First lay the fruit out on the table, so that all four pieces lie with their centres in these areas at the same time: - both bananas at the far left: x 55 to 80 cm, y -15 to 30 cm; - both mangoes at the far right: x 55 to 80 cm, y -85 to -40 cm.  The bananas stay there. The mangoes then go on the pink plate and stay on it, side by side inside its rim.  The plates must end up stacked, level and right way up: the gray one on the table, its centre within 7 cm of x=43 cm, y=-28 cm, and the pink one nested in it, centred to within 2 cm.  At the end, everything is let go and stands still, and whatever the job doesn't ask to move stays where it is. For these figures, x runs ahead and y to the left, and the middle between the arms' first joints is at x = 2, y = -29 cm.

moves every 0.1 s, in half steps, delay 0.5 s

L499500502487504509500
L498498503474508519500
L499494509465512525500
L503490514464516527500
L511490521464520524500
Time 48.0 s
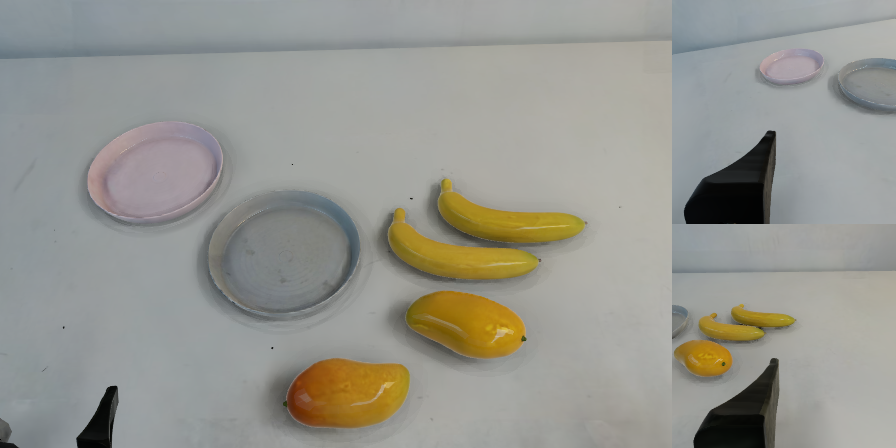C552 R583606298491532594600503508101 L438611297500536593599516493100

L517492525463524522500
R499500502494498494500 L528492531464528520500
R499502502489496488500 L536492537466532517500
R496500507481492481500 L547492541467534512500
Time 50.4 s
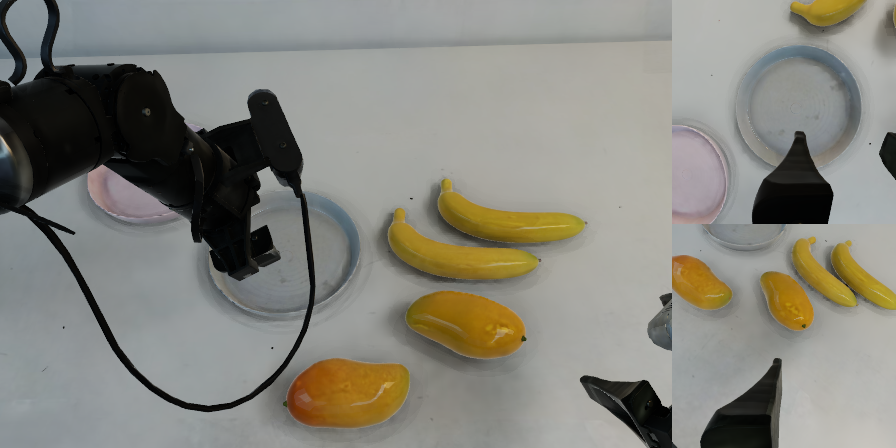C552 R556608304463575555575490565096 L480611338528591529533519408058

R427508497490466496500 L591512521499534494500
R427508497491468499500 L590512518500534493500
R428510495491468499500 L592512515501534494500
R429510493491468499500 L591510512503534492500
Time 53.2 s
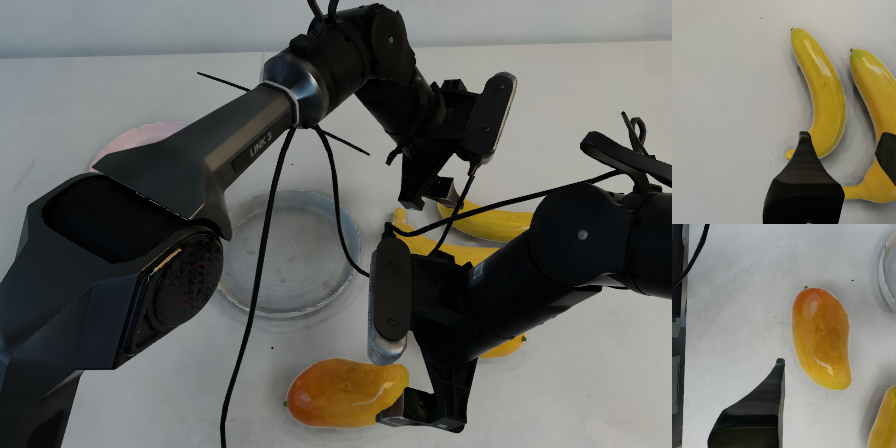C552 R508619305448585504506499600092 L533619359551585511462534414053

hold
hold
hold
R485524498 L513526501500502500500
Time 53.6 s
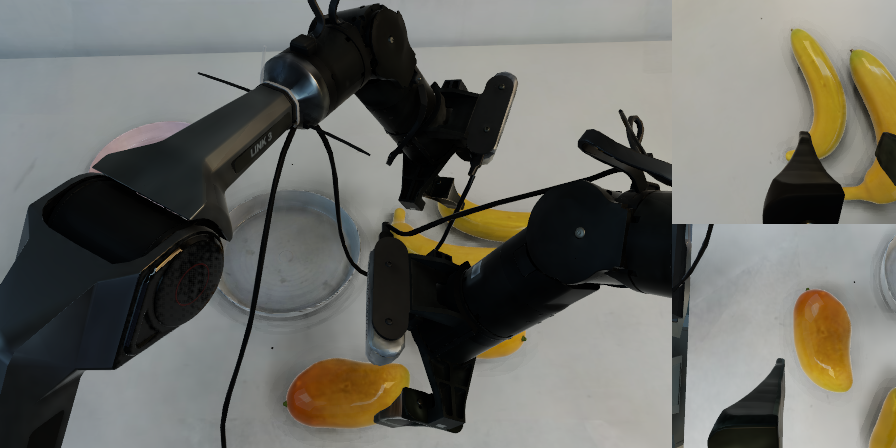C552 R508619304448585503505500600092 L533619359552585511462534414053

R471546498 L526552500
R463558498502502501500 L533566500501504498500
R474540505 L525548501
R480536506 L520540506
R485536505 L515536507
R487538506 L515536510
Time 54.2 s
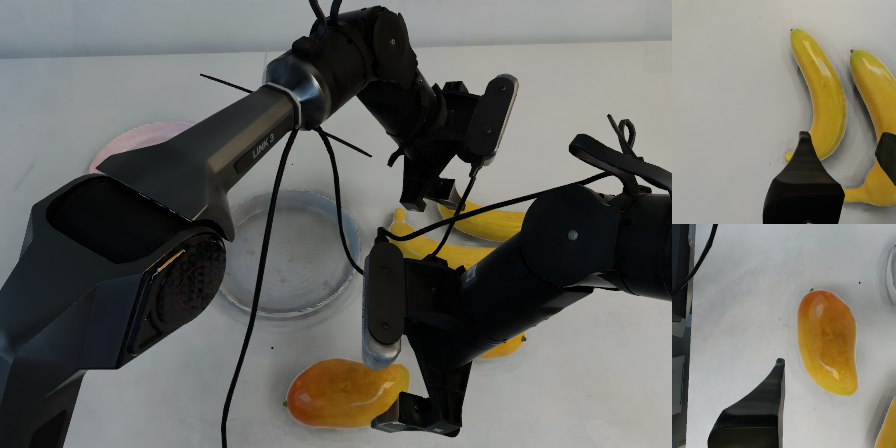C552 R506621303448585501504502600092 L534621359551585510462534414053

R490534505 L515530510
R492528505 L514522508
R494522506 L514516508
R496518507 L511514509
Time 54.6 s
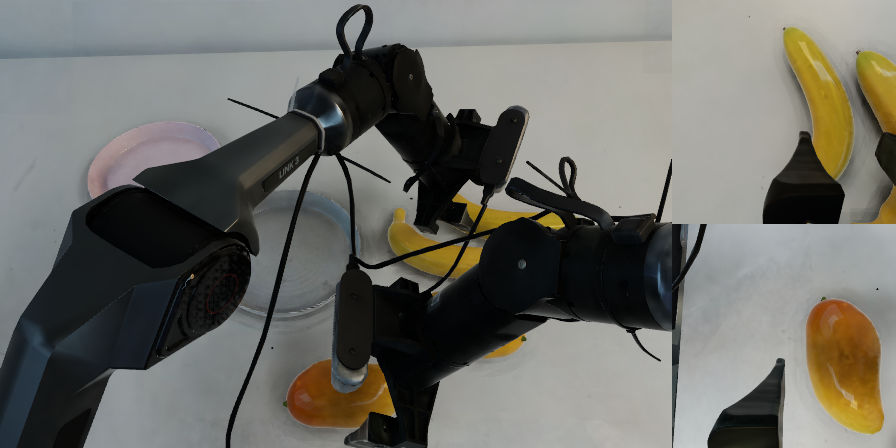C552 R501627302447585501504501600092 L538628358552585509460534415053

R496514507 L509510508
R496514507 L507510507
R495512508 L509508508
R496510510 L507506507
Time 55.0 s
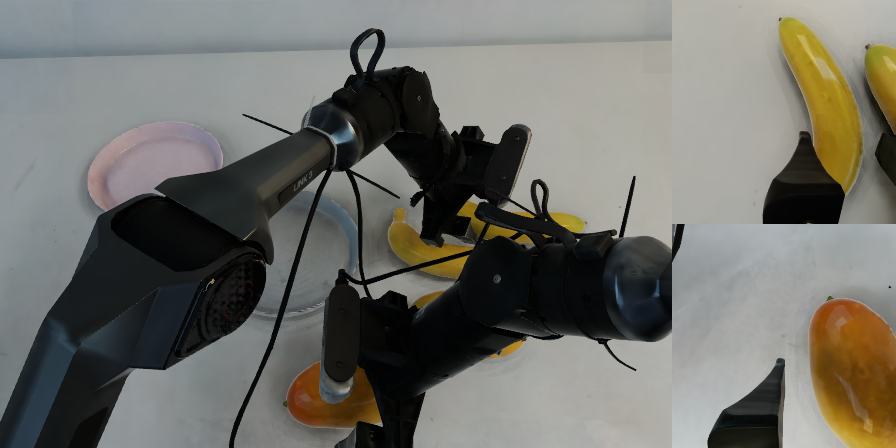C552 R499633303447585501504502600092 L540635359552585508460533414053

R496506510 L506504506
R497502508503502502460 L503502507503498499460
R499502509503502502460 L503500507503498499460
R500500507503502499460 L503500507503500499461
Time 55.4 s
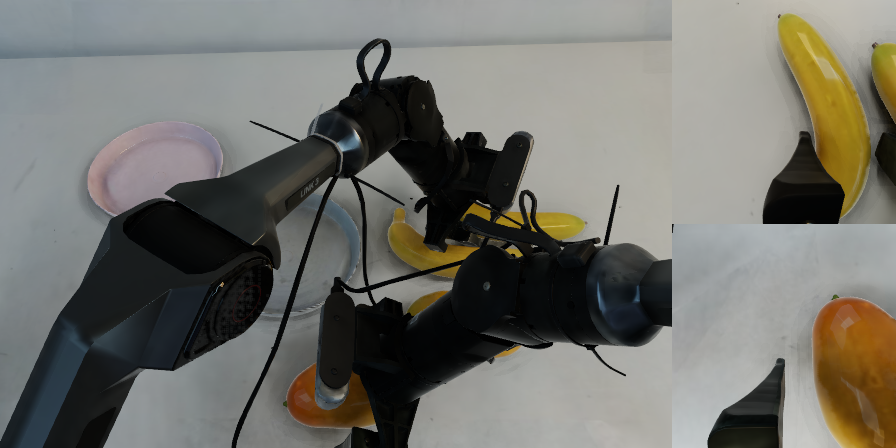C552 R498636302447585501504502600092 L541637359552585509460533414053

R503502507503502499460 L501498506503500499463
R503502507503502499460 L500500504503498499464
R503502507503502499460 L500500504501498498464
R502502504503500499460
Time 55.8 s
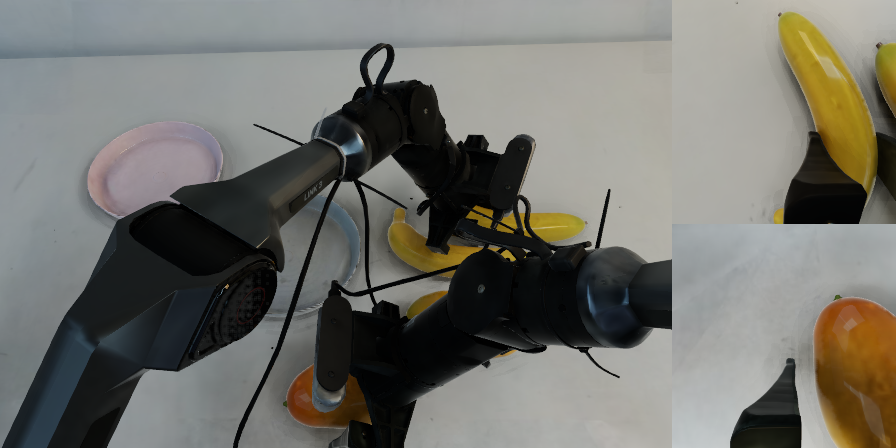C552 R497637302447585501504502600069 L542638359552585509460533415039

R502502504
hold
hold
hold
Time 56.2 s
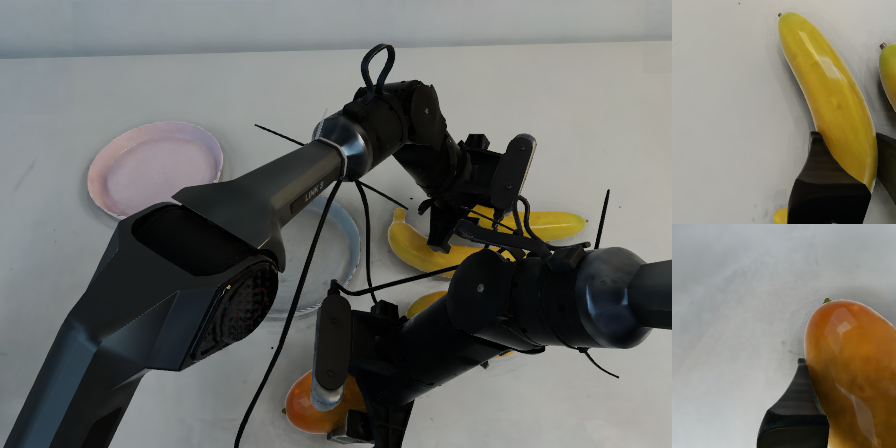C552 R497637303446584501505502600060 L542638360552585510461534415037

L493470500
L487442501
L483418501
L471412508502494501490
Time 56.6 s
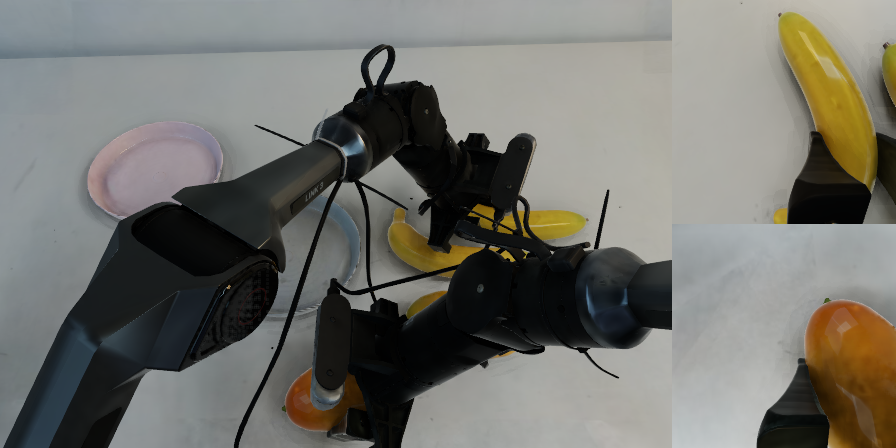C552 R497637303446584502505501600060 L542638360552585510461534415037

L459422512502492501490
L440446517502488501490
L420470518501484503490
L409490521500478504490
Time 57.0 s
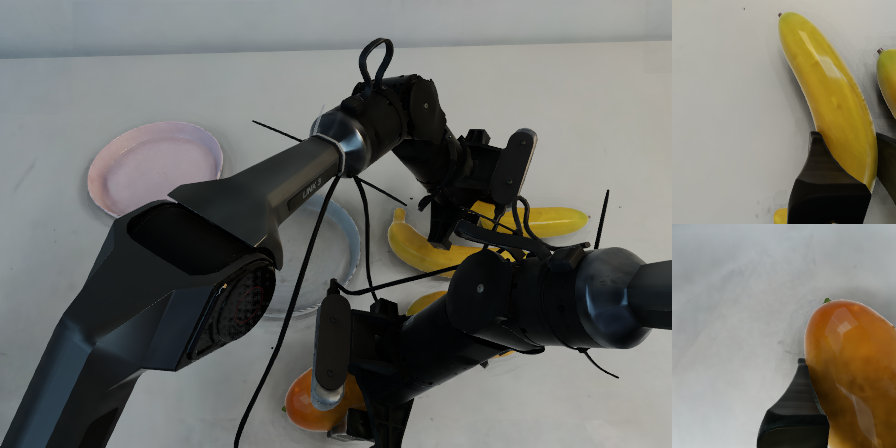C552 R497637303446584502504500600060 L542636359553584509461534415037

L409494525502476501490
L410494527503474499490
L410494527504474500490
L412492528503474499490
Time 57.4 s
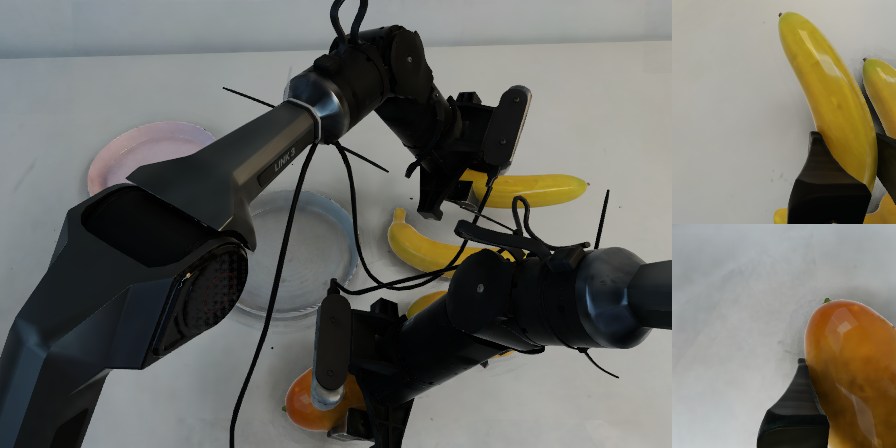C552 R497637303446584502504500600060 L536623360553584511464534413037

L413492526503474499490
R502488501 L413492526503474499490
R503476502 L411492525503472499490
R504466505 L412492523503472499490
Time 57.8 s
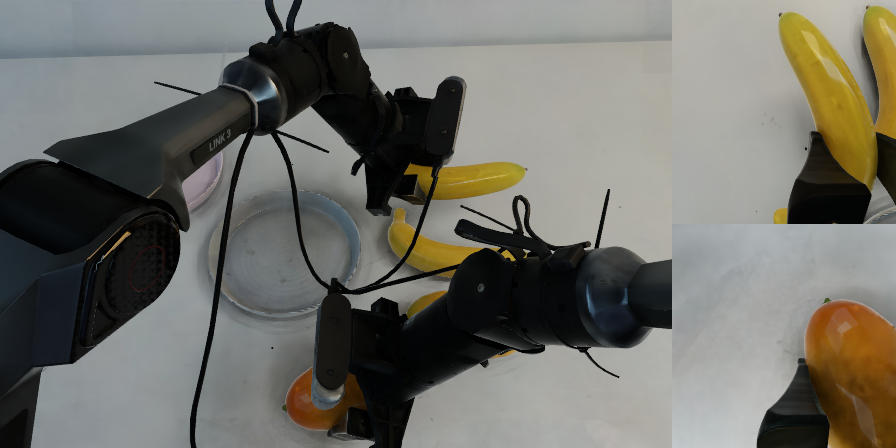C552 R497637303446584502505500600060 L522623363550585516475532409037

R509444520502502501490 L412492523501472498490
R511424531 L414494524501472498490
R517416548502510504490 L412494523501470498490
R523418554503516502490 L412494523501470498490
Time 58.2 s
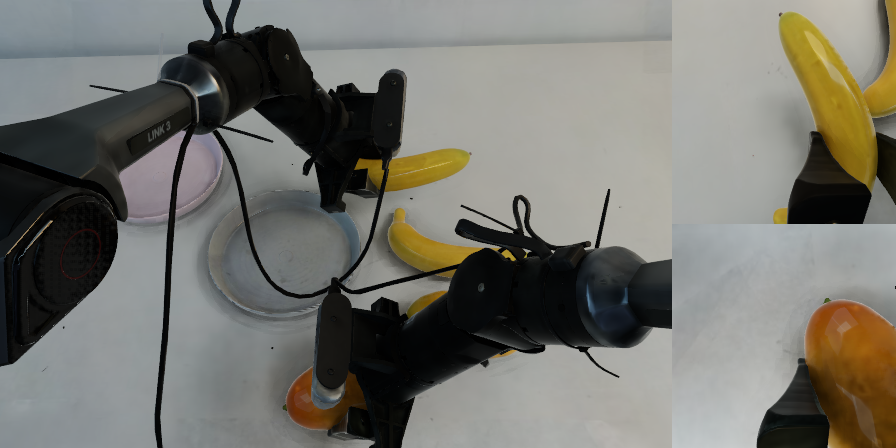C552 R497637304447585502505501600060 L506623366546585525489533406037

R527424559502520501490 L411492522503470499490
R530432561502522501490 L411492522503472499490
R532440565502524501490 L411494522503472499490
R536454570503526502490 L410494524502472501490
